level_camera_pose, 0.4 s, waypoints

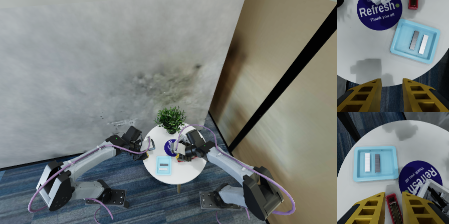R 41 779 320, -63 76 14, 10 -10 99, 18. L -142 776 327, 47 87 13, 29 -2 -96, 24. Camera 884, -1 77 64, 100 2 0
R510695330437576514510490599018 L465694332547587513529498404024

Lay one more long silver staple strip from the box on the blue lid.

R536690333443582506505496600016 L487695337544589513529500404024
